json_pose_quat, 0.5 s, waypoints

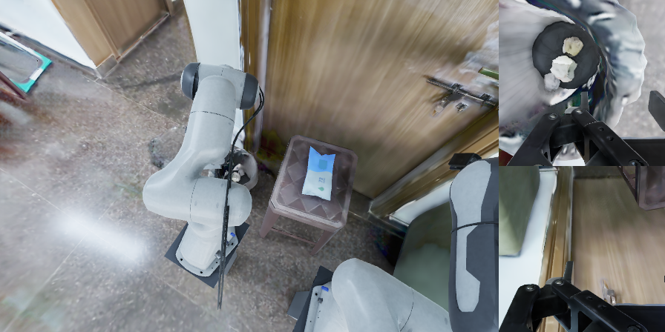R 345 -292 965, 47 2 -88, 2 100 4, 87. L 318 492 286, 7 -11 -99, -49 86 -13, 62. Camera -118 28 1500, 39 22 -89, 49 -87 0
{"right": {"position": [0.345, -0.292, 0.965], "rotation": [0.240, 0.016, 0.970, 0.017], "gripper": 0.087}, "left": {"position": [0.318, 0.492, 0.286], "rotation": [0.017, -0.257, 0.964, -0.063], "gripper": 0.062}}

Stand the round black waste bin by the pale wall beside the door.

{"left": {"position": [0.323, 0.486, 0.218]}}
